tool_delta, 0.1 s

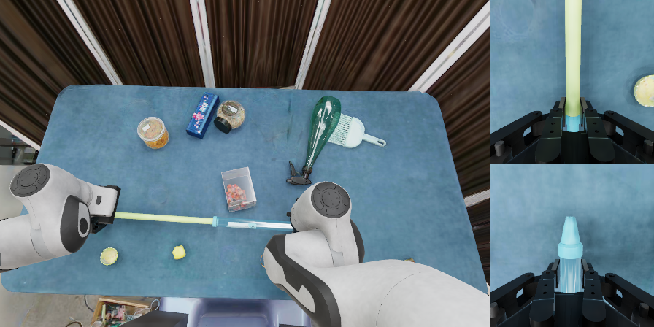R 157 808 119, 0 100 0, -6 0 -100, 26. L -389 815 155, 0 100 0, -6 0 -100, 17. Camera 865, 1 93 36, 100 -1 0

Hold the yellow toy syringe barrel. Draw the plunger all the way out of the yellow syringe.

R499499503500500500475 L498499496500500500484
